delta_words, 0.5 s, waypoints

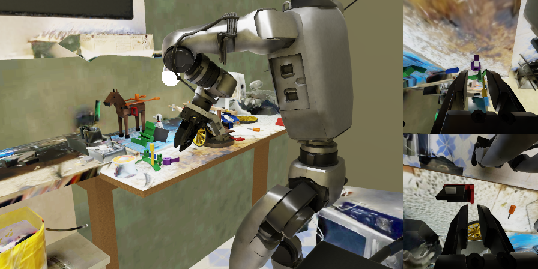R 276 237 1102, -3 100 -3, -52 -4 -86, 14. L -55 259 766, -47 85 -23, 44 0 -90, 28. Camera 302, 0 29 96, 100 0 0

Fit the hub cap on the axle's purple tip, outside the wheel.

R right 0 open 1 L left 5 down 11 near 1 ccw 1 close 1
